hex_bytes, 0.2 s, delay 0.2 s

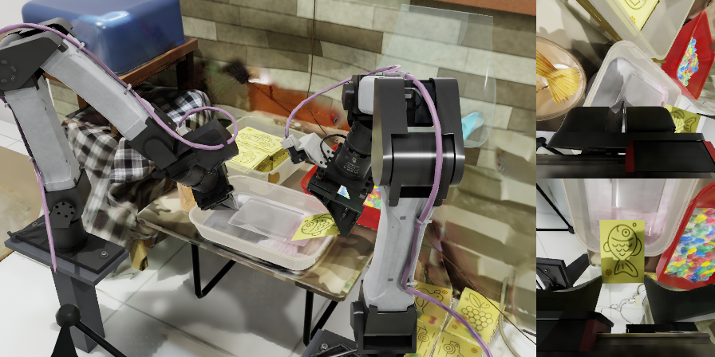R 154 623 824, -27 96 11, 38 0 93, 82. L -60 681 934, 41 68 61, 85 -52 0, 0. Camera 721, 1 55 83, 100 -1 0

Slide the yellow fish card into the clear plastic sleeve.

7ED82683A8067D07DA88E800800800800800800FFF
